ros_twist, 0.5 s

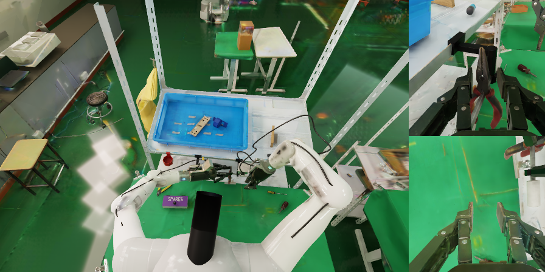R 417 -232 265, 11 23 -97, 98 -17 8, 32. L 506 -145 252, 27 -95 -17, -96 -27 -2, 32. Camera -117 1 1281, 65 1 -76, 4 -100 3

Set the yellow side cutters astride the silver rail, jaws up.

right_twist: {linear: {x: 0.000, y: 0.000, z: 0.000}, angular: {x: 0.00, y: 0.00, z: 0.00}}
right_gripper: {position: 0.032}
left_twist: {linear: {x: -0.048, y: 0.103, z: 0.050}, angular: {x: 0.29, y: -0.34, z: -0.18}}
left_gripper: {position: 0.057}
